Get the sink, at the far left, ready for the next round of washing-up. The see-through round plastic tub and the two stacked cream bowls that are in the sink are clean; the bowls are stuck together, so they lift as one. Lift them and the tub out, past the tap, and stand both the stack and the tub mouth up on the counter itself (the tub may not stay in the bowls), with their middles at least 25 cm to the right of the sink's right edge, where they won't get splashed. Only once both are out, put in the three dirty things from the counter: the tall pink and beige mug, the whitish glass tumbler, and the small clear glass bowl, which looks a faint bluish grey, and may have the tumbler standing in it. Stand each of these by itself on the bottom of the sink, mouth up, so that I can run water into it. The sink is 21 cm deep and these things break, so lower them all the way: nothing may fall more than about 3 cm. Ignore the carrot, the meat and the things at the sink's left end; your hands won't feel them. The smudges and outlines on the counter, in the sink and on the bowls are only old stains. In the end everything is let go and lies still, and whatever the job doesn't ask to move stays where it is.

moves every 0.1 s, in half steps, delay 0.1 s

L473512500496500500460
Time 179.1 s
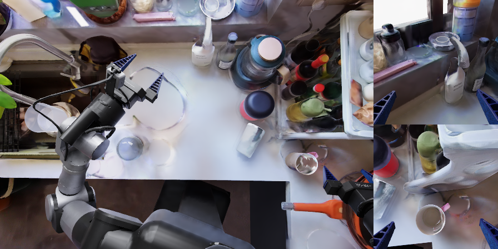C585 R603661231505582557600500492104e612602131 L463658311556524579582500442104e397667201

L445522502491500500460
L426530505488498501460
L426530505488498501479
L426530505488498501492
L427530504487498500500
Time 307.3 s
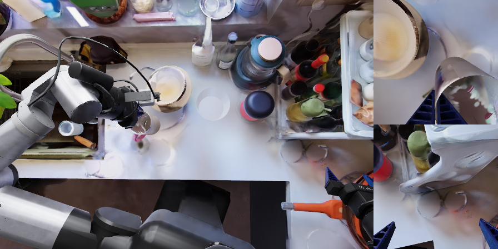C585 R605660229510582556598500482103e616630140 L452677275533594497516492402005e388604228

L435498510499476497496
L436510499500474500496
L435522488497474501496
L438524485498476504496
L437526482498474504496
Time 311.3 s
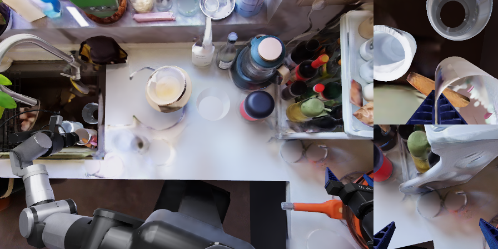C585 R605660229510582556598500482103e616630140 L354752256502598521600496508005e389656195

L498526504
L502522501
L502520501
L502518501
L502516501
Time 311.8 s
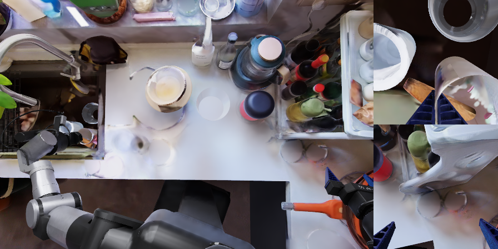C585 R605660229510582556598500482103e616630140 L354758256502598520599496509005e391659200

L501516503
L502516501
L500516500
L500510500
L502504501
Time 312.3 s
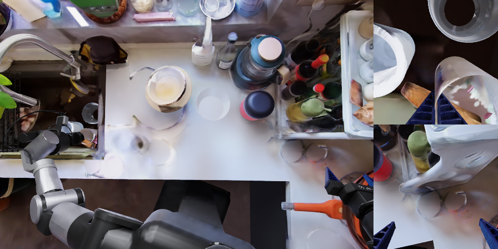C585 R605660229510582556598500482103e616630140 L354762256501598520599497509005e392661202

hold
hold
hold
L501500503500500500532
L501500503500500500532
L500500500498500499524
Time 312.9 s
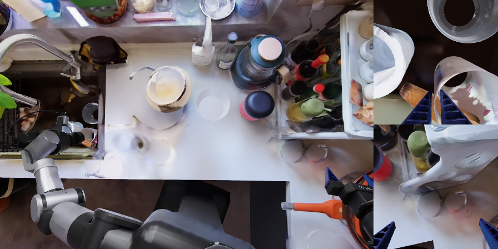C585 R605660229510582556598500482103e616630140 L354762257502598521599496510022e392661203

L498500499498500499506
hold
hold
hold
hold
hold
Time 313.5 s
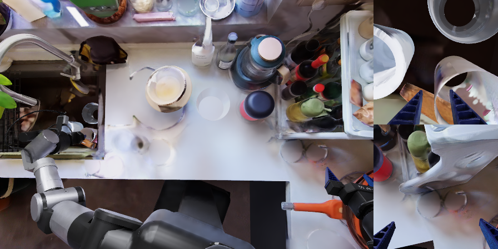C585 R605660229510582556598500482103e616630140 L354762257502598520599496510036e392660203

L501482498
L500462496
L497438492502502501540
L498422490502502501540
L506404483499502502540
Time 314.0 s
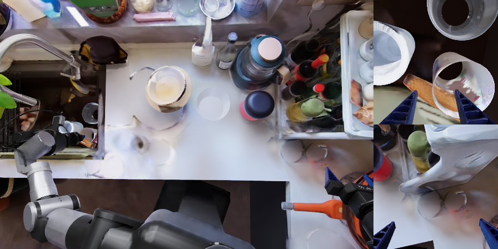C585 R605660229510582556598500482103e616630140 L355753256503598520599495510059e389657196

L514394480499502502535
L519388480502502501523
L521386484502502501509
L521386502
L522386518
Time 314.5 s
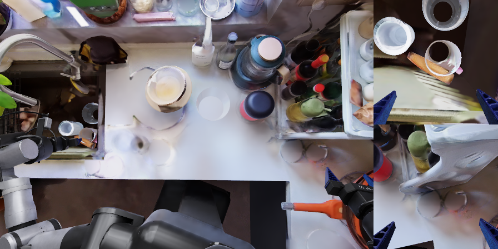C585 R605660229510582556598500482103e616630140 L359726251503598520599495510103e384645182

L515424519
L506462510
L503488499
L500494500
hold
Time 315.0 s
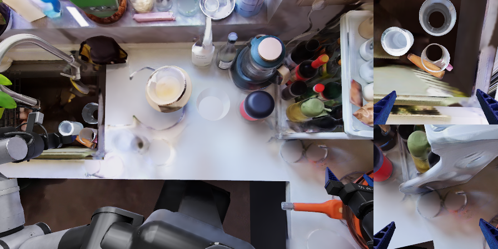C585 R605660229510582556598500482103e616630140 L362713254502598520599496509103e382638182

hold
hold
hold
hold
hold
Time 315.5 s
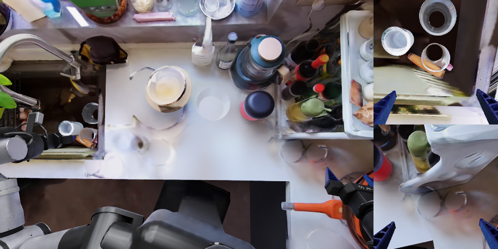C585 R605660229510582556598500482103e616630140 L362713254502598520599496509103e382638182

hold
hold
hold
hold
hold
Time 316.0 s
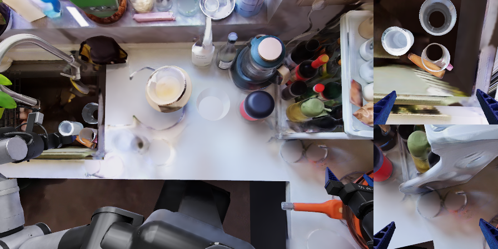C585 R605660229510582556598500482103e616630140 L362712254502598520599496509103e382638182

hold
hold
hold
hold
hold
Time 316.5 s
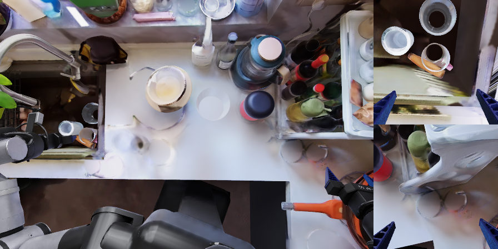C585 R605660229510582556598500482103e616630140 L362713254502598520599496509103e382638182

done
